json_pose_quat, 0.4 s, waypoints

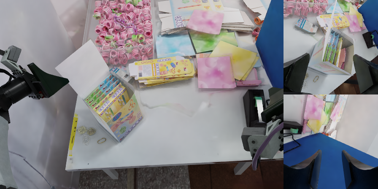R 281 -212 375, 70 47 -54, 45 29 84, 40. L 381 373 318, 81 -51 -28, -33 -80 49, 86. Camera -2 1 855, 52 16 -84, 9 -99 -13
{"right": {"position": [0.281, -0.212, 0.375], "rotation": [0.225, 0.417, 0.773, 0.423], "gripper": 0.040}, "left": {"position": [0.381, 0.373, 0.318], "rotation": [0.313, 0.801, -0.009, 0.510], "gripper": 0.086}}

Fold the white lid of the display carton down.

{"right": {"rotation": [0.225, 0.417, 0.772, 0.424]}, "left": {"position": [0.409, 0.341, 0.318], "rotation": [0.288, 0.800, -0.019, 0.526], "gripper": 0.087}}
